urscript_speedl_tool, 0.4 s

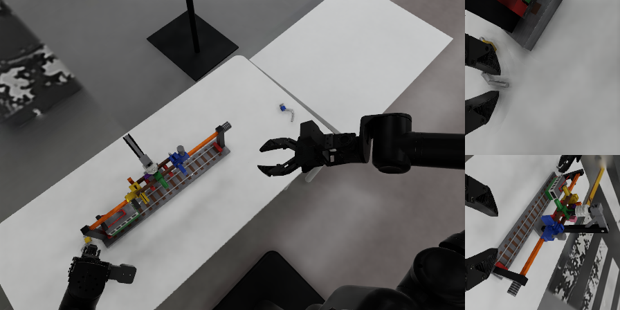R 86 785 319, -81 57 12, 16 1 99, 46. L -492 1037 59, -44 87 21, -27 10 -96, 21. Camera 1053, 0 92 39, 100 0 0

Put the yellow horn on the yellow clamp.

speedl(in_tool([0.000, 0.000, 0.000, 0.00, 0.00, 0.00]), a=5) # right
rq_move(117) # right
speedl(in_tool([-0.002, -0.001, 0.005, 0.00, 0.00, -0.01]), a=5) # left
rq_move(255) # left
